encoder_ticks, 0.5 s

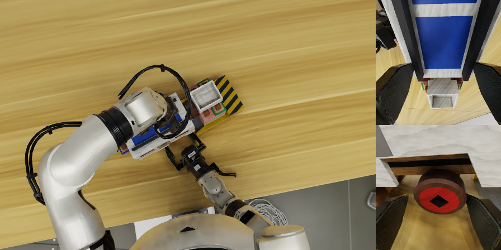R joints 3 0 33 47 3 -39 -5, 265 -3 29, 87 44 -21, 44 -90 -3, 63. L joints -103 26 -105 15 87 -53 19, 300 -4 177, 11 -23 -97, 95 31 3, 64. Camera 126 -11 894, 19 -4 -98, -18 -98 0
2079,2052,2429,2583,2081,1605,1988,63,880,2344,857,2222,3039,1442,2265,64

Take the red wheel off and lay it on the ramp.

2072,2055,2424,2591,2080,1601,1985,63,880,2344,857,2222,3039,1442,2265,23
